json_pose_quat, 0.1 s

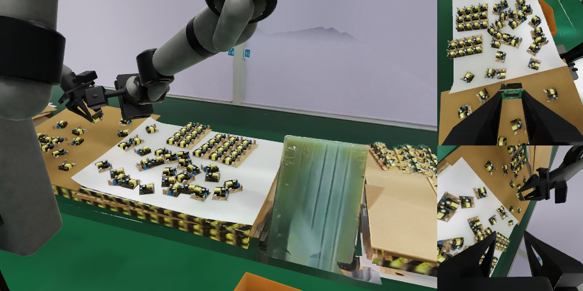R 346 -33 194, 47 62 -63, 48 43 77, 52. L 422 135 118, -6 -61 -79, -97 23 -11, 34. Camera -343 -499 522, 83 27 -48, 31 -95 0
{"right": {"position": [0.346, -0.033, 0.194], "rotation": [0.112, 0.341, 0.837, 0.413], "gripper": 0.052}, "left": {"position": [0.422, 0.135, 0.118], "rotation": [0.219, 0.572, -0.753, 0.240], "gripper": 0.034}}

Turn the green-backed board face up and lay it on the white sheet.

{"right": {"position": [0.352, -0.006, 0.199], "rotation": [0.127, 0.270, 0.834, 0.465], "gripper": 0.054}, "left": {"position": [0.414, 0.129, 0.128], "rotation": [0.278, 0.570, -0.719, 0.284], "gripper": 0.000}}
